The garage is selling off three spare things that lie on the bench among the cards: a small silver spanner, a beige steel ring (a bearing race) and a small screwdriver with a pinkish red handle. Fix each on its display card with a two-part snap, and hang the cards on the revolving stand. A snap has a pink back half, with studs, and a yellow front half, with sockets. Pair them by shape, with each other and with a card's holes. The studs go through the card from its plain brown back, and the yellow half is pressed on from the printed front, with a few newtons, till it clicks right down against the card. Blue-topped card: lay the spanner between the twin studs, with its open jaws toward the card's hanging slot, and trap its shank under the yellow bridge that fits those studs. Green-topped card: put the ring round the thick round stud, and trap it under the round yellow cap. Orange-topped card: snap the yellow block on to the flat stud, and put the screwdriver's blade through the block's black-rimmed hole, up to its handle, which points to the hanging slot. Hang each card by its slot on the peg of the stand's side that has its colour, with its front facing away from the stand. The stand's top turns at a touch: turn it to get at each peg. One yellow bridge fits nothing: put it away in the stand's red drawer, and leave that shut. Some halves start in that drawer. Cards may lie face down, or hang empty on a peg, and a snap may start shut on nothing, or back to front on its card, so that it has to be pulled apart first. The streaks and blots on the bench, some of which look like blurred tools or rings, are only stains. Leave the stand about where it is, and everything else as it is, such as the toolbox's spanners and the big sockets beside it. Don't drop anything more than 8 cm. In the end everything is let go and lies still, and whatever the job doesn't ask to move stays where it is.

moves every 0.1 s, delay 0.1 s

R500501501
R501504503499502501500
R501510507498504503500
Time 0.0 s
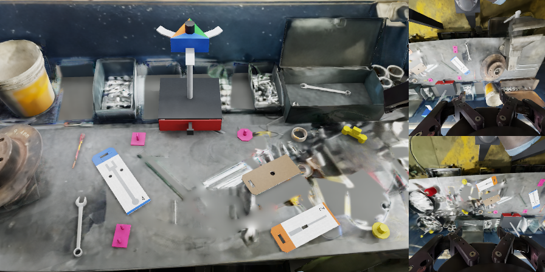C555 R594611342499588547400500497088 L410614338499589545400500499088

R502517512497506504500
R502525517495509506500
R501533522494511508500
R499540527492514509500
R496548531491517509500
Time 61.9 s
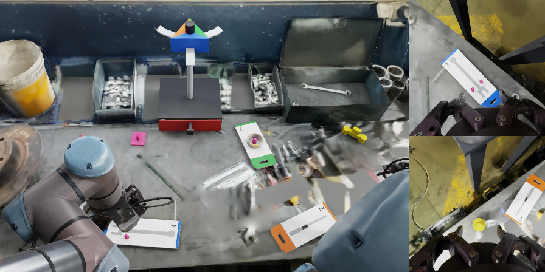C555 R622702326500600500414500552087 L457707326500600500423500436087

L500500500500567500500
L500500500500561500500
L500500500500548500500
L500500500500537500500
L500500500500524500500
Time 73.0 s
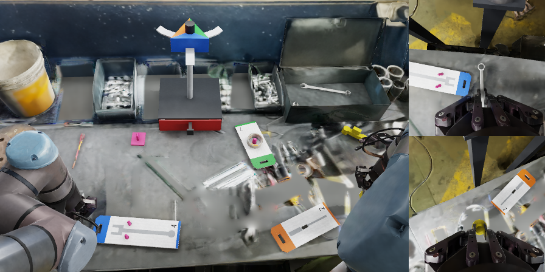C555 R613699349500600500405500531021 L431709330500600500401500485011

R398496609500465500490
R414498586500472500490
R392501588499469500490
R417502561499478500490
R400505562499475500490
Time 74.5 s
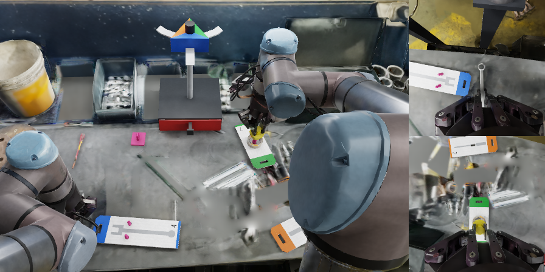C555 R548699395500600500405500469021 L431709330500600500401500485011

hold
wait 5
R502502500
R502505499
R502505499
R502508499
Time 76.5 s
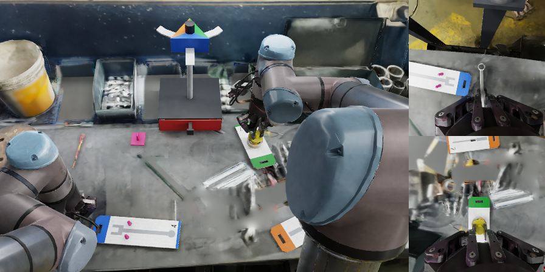C555 R548704395500600499405500469021 L431709330500600500401500485011

R500505500
R500504500
R500505499
R500504499
R500504499
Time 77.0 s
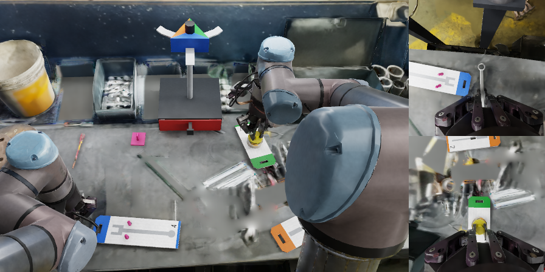C555 R548705395500600499405500469021 L431709330500600500401500485011

R500503499
R500503500
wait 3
R500499500
R500498500
R500497500
R500496499
R500496500
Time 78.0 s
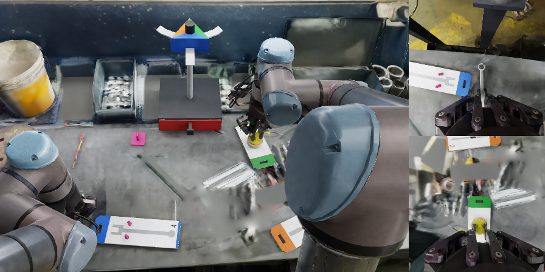C555 R548706395500600499405500469021 L431709330500600500401500485011

R500496500
R500496500
R500496501
R500497501
R500497501
R500498501
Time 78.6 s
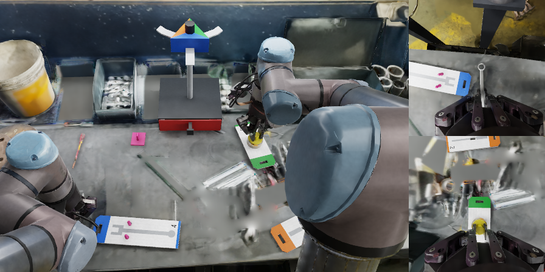C555 R548706395500600499405500469021 L431709330500600500401500485011

hold
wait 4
R500502500
R500504500
R500504500500500500519
R500504500500500500519
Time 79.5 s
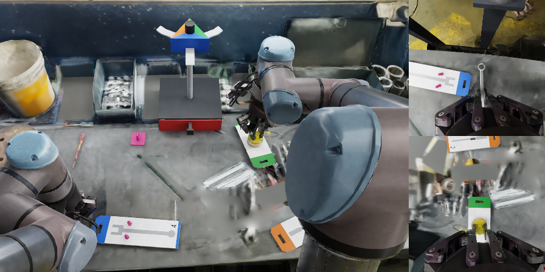C555 R548705395500600500405500469021 L431709330500600500401500485011

R500504499500500500519
R500503498500500500519
R500501498500500500517
R500498499
R500492499
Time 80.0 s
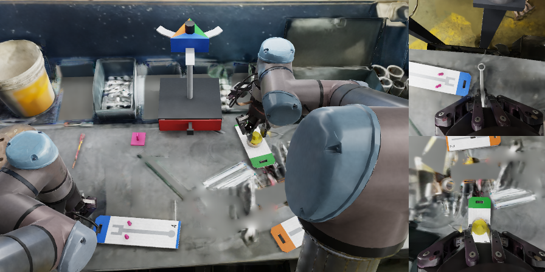C555 R548706395500600500405500469040 L431709330500600500401500485011

R500486500
R500481500
R500477500502501500500
R500477498505502499500
R500477496509504498500
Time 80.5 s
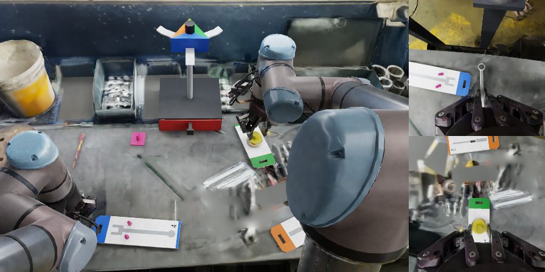C555 R548703395500600500405500469040 L431709330500600500401500485011

R500480495510504497500
R500483495511504497500
R500487496508503498500
R500491497506502499500
R500494498503501499500
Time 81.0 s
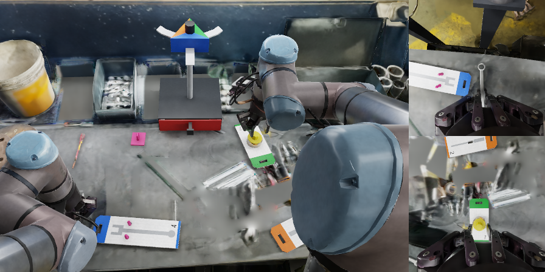C555 R548698394502600509404505473040 L431709330500600500401500485011

R500496499
R500497500
R499498500
R499498500
hold
hold
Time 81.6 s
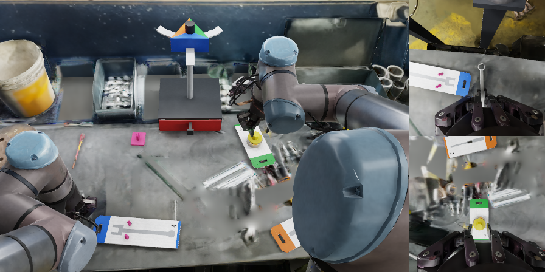C555 R548697393503599511404506474040 L431709330500600500401500485011

hold
R497501502501500500500
R488503506504502500500
R473506511509504499500
R456509516514506499500
R438512518519508499500
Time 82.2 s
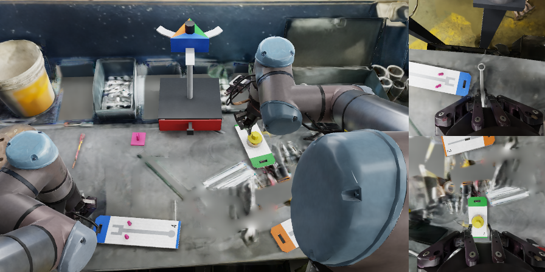C555 R545696394504599514403507475040 L431709330500600500401500485011

R423511517524509501500
R412509514527510503500
R406505507528511506500
R406502501528511509500
R412499494525510511500
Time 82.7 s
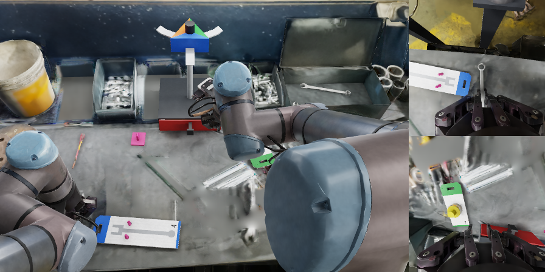C555 R523699399504593538401510487040 L431709330500600500401500485011

R424498491522508511500
R442498490516506509500
R462499492511504507500
R478500495506502504500
R489501497503501502500
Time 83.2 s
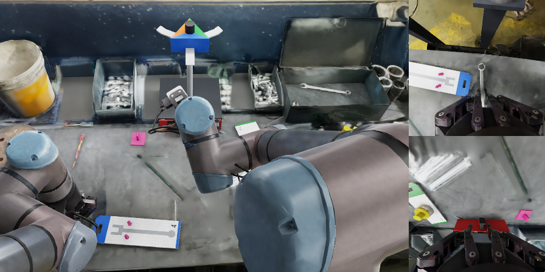C555 R502698396499583556400501496040 L431709330500600500401500485011

R495502498
R498503499
R500503499
R500503499
hold
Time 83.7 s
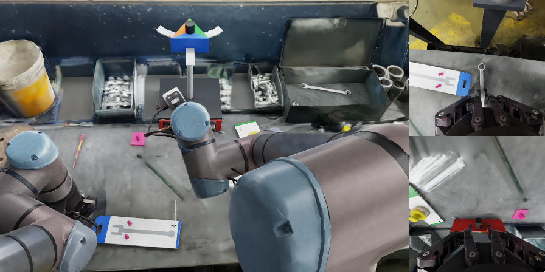C555 R500698395498582557400500496040 L431709330500600500401500485011

hold
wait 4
R501501502
R501503503
R501507505
R501510508
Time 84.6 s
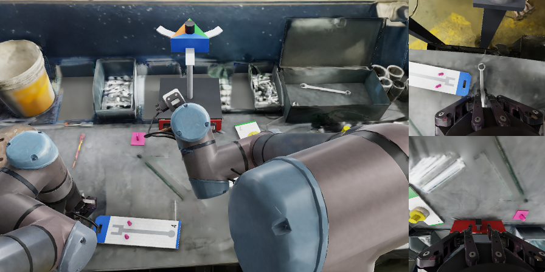C555 R500699395498582557400500496040 L431709330500600500401500485011

R500513510
R500515511
R500515511
R501516511
R501513509
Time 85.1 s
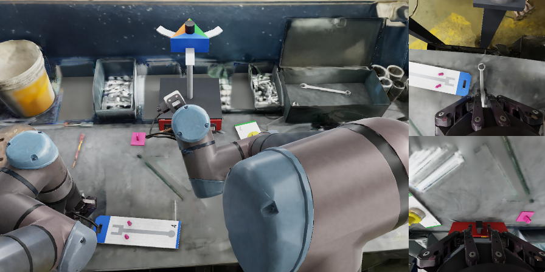C555 R500703398498582557400500496040 L431709330500600500401500485011

R500511507
R500507504
R500504503
R500502502
hold
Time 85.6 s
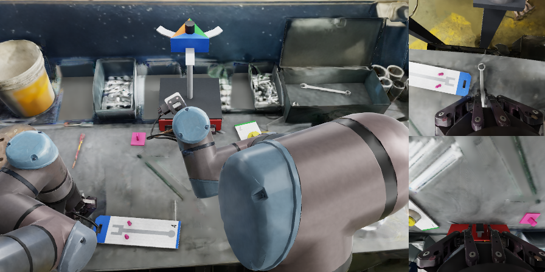C555 R500706399498582557400500496040 L431709330500600500401500485011

R500500501500500500460
R499499501500500500460
R499499501500500500460
hold
R500500500500500500472
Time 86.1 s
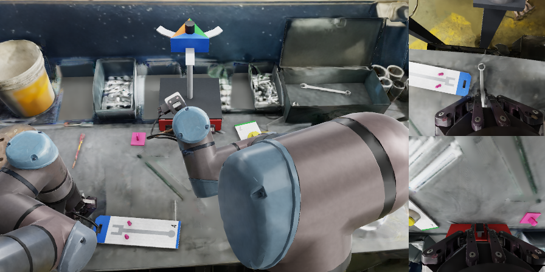C555 R500706400498582557400500496025 L431709330500600500401500485011

R500500500500500500478
R501499496500500500478
R500499494500500500478
R500499488
R500499483
R501499480
R501499477
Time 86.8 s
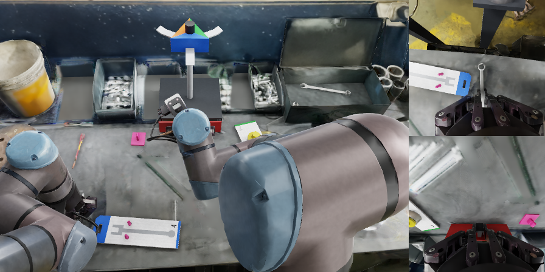C555 R500706398498582557400500496022 L431709330500600500401500485011

R501499476
R501499476
R501499476
R501499475
R501499475
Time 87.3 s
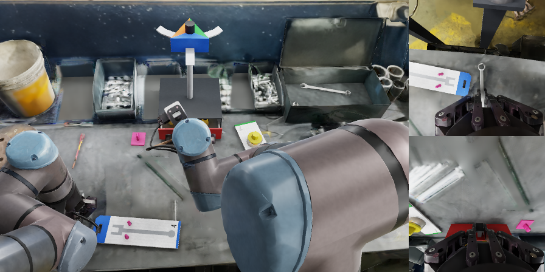C555 R500706391498582557400500496022 L431709330500600500401500485011

R501499475
R501499475
R501499475
R501499475
R501499475
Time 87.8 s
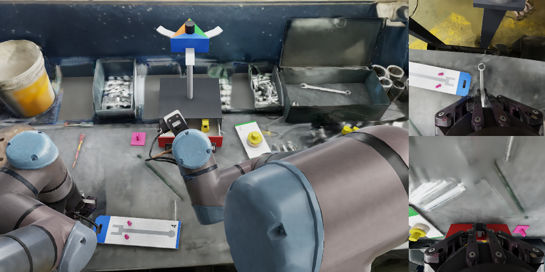C555 R501706384498582557400500496022 L431709330500600500401500485011

R501499475
R501499475
R501499476
R501499476
R501499476
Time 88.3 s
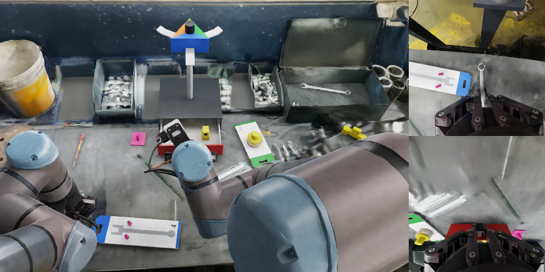C555 R501706377498582557400500496022 L431709330500600500401500485011

R501499476
R501499481
R501499481
R501499482
R501499484
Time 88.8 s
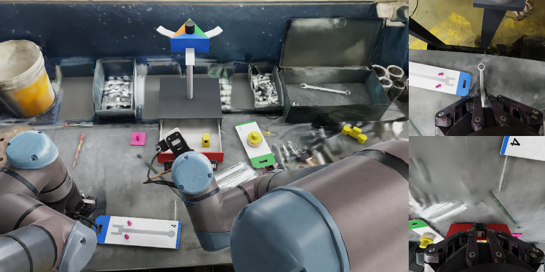C555 R501706371498582557400500496022 L431709330500600500401500485011

R501499485
R501499487
R501499490500500500523
R501498493500500500523
R501499496500500500523
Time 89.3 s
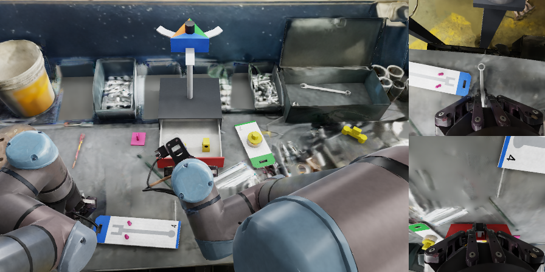C555 R501706367498582557400500496022 L431709330500600500401500485011

R501499497500500500523
R500497498500500500524
R500495497500500500508
R500490496500500500515
R500486495500500500515
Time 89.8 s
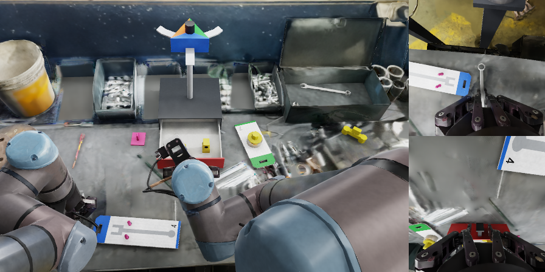C555 R501706366498582557400500496046 L431709330500600500401500485011

R500483494500500500522
R500480494500500500521
R500482494500500500518
R500484495500500500515
R501489496500500500508
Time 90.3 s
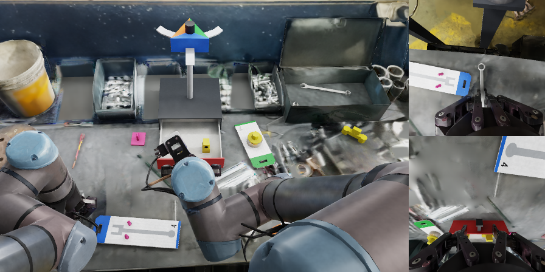C555 R501701364498582557400500496068 L431709330500600500401500485011

R501493497500500500505
R501496498
R500498499
hold
hold
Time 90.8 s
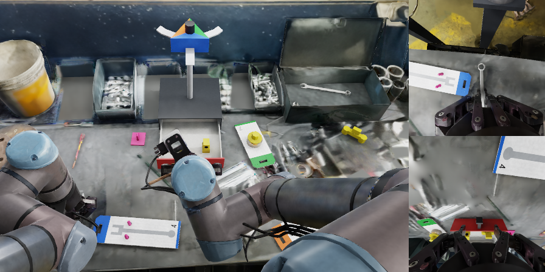C555 R501699364498582557400500496075 L431709330500600500401500485011

hold
R508500501499502500500
R529502503496508501500
R559505503491516502500
R594509500486526505500
R624512491480536507500
R605511490483531507500
R618512476481537509500
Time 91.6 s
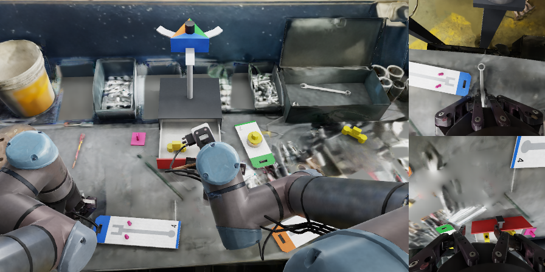C555 R521700365506588548401498515075 L431709330500600500401500485011

R623514459479543512500
R598511463483536510500
R602512448481541512500
R596512436480545514500
R591512426480548516500
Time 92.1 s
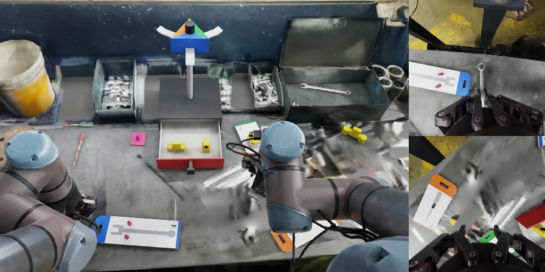C555 R555704356511596525415496553075 L431709330500600500401500485011

R579512422481548517500
R561510428484543516500
R542507443488534512500
R525505462492523508500
R513503478495513505500
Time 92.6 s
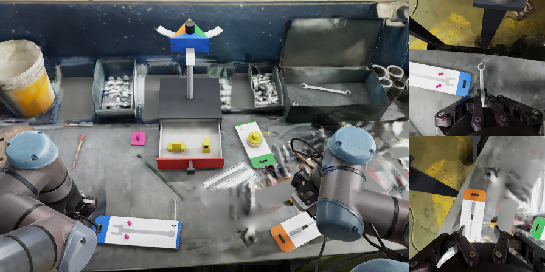C555 R578707336503600503448499585075 L431709330500600500401500485011

R506502489497507503500
R503501495499503502500
R501500498
hold
hold
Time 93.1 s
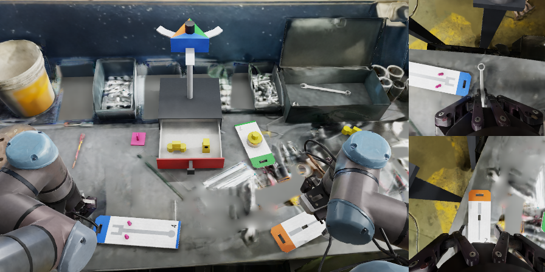C555 R580707332500600500455500589075 L431709330500600500401500485011

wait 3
L501500500
L503500500500498500490
L506499500500495500490
L509498500500491500490
L513497501500487500490
L517496501501483500490
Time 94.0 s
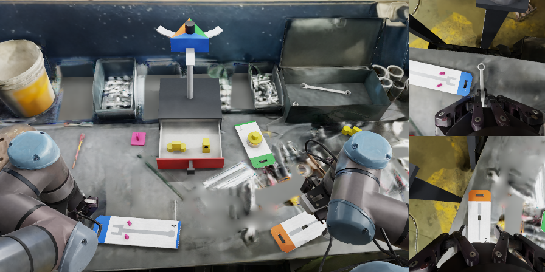C555 R580707332499600500455500589075 L432709330500600499402500481011

L521496502501480500490
L524495501501477500490
L527495501500474500490
L529494500500471500490
L531493500500469500490
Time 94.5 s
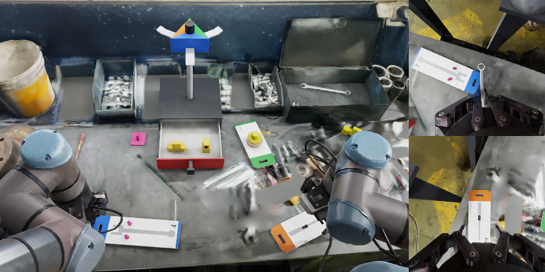C555 R580707332500600500455500589075 L438708331500600500408500461011

L533493499500467500490
L535493498500466499490
L536493496500465499490
L537493495500465499490
L537492494500465500490
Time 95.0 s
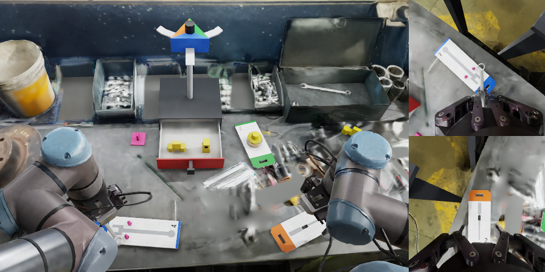C555 R580707332500600500455500589075 L448706330500600500427500432011

L536492493500465500490
L536492493500465500490
L534493492500466500490
L533493492500468500490
L531493492500470500490
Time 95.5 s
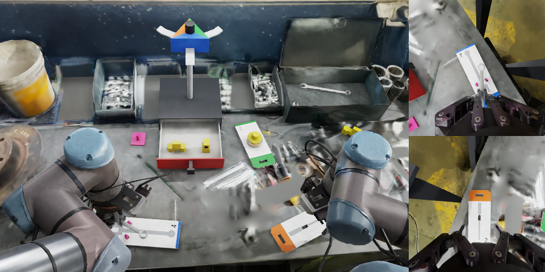C555 R580707332500600500455500589075 L459704329500600500456500410011

L529494492500472500490
L526494492500475499490
L523495492500478499490
L519495493500481499490
L516496494500485500490
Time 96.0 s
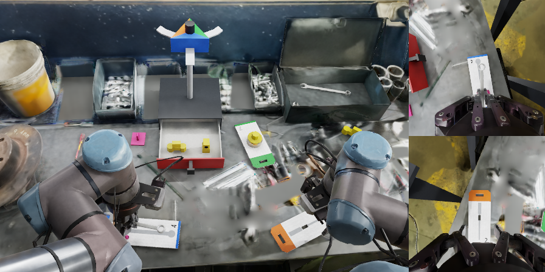C555 R580707332499600500455500589075 L467702326500600500482500402011

L511497496500489500490
L508498498500493500490
L504498499500496500490
L502499500
hold
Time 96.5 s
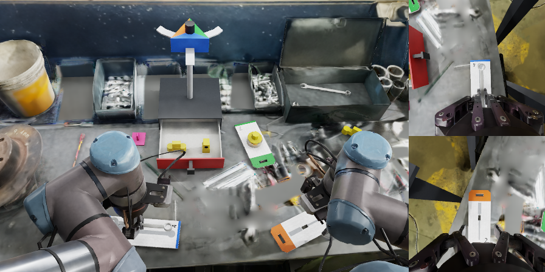C555 R580707332499600500455500589075 L470702325500600500493500400011

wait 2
L501502500
L501504500
L501509500
L501513500
L500517499
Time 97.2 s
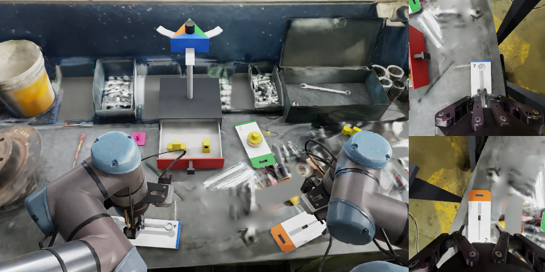C555 R580707332499600500455500589075 L471702326501600500494500400011

L500520499
L499521499
L499521499
L499517499
L499515499
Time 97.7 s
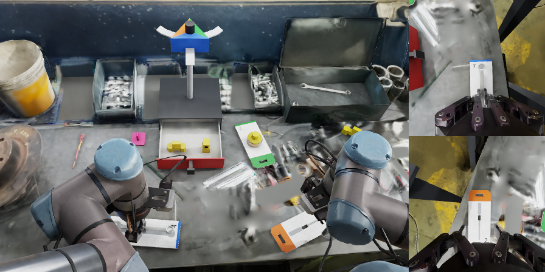C555 R580707332499600500455500589075 L471707325501600500494500400011

L499513499
L499511500
L499509500
L499506500500500500529
L499504500500500500529
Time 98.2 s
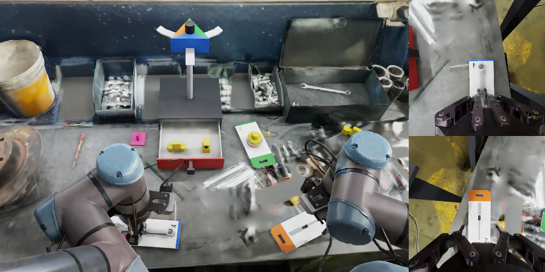C555 R580707332499600500455500589075 L471711325501600500494500400011

L499502499500500500529
L499502499500500500529
L499500499500500500518
L499498499
L499492500
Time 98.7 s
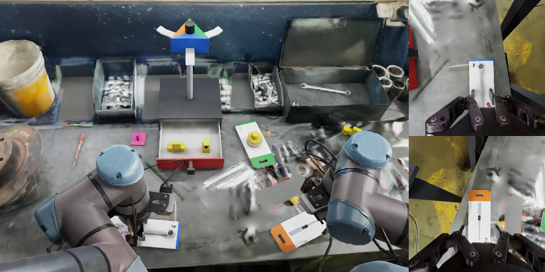C555 R580707332499600500455500589075 L471712325501600500494500400040

L500487500
L500482500
L501479501
L500481500
L500483500
